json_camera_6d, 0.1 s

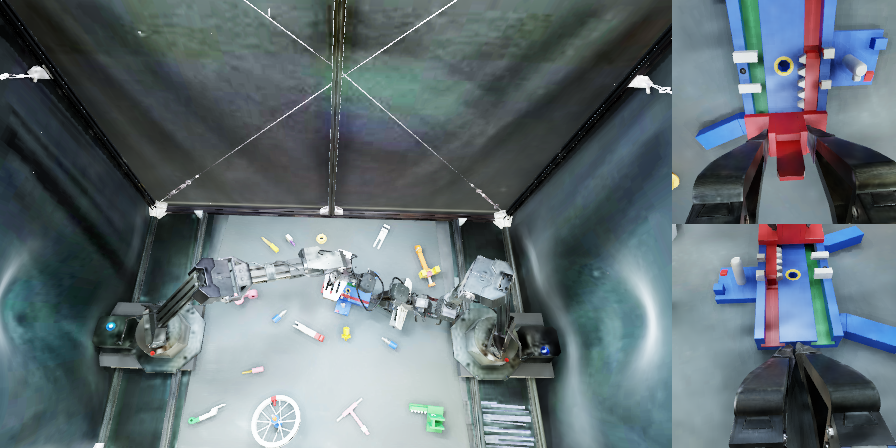R 119 238 1279, -85 -5 52, 30 -86 41, 0. L -8 184 1266, -4 41 91, -30 86 -41, 27. Camera 1269, 3 -43 -90
{"right": {"position": [0.119, 0.238, 1.279], "rotation": [-0.427, -0.509, -0.748, 0.301, -0.859, 0.413], "gripper": 0.000}, "left": {"position": [-0.008, 0.184, 1.266], "rotation": [0.953, 0.290, -0.087, -0.300, 0.863, -0.407], "gripper": 0.027}}

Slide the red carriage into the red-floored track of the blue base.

{"right": {"position": [0.119, 0.238, 1.279], "rotation": [-0.427, -0.509, -0.747, 0.301, -0.859, 0.413], "gripper": 0.000}, "left": {"position": [-0.004, 0.185, 1.265], "rotation": [0.953, 0.292, -0.086, -0.301, 0.863, -0.406], "gripper": 0.000}}
